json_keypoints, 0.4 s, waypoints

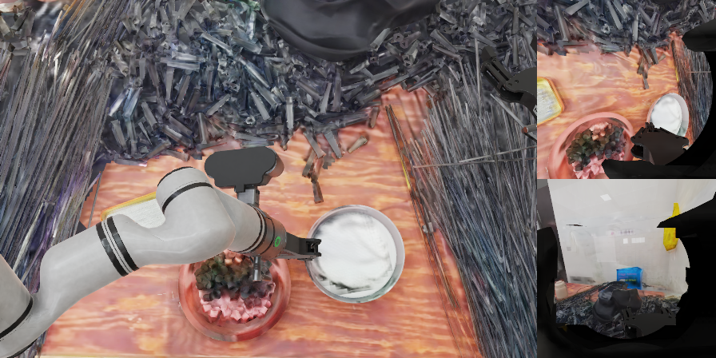R 516 -314 250, 92 27 -29, 28 -96 -2, 62. L 280 -58 50, 0 -41 -91, -1 -91 41, 2. Camera 159 -5 908, 27 1 -96, 2 -100 0
{"right": {"points": [406.5, -346.6, 285.5, 505.0, -274.5, 251.3, 527.8, -353.2, 249.3]}, "left": {"points": [280.8, -8.6, 159.4, 280.3, -68.2, 54.7, 280.4, -48.1, 45.5]}}

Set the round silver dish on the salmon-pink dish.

{"left": {"points": [250.9, 122.0, 172.0, 250.9, 63.3, 66.8, 251.0, 81.5, 58.5]}}
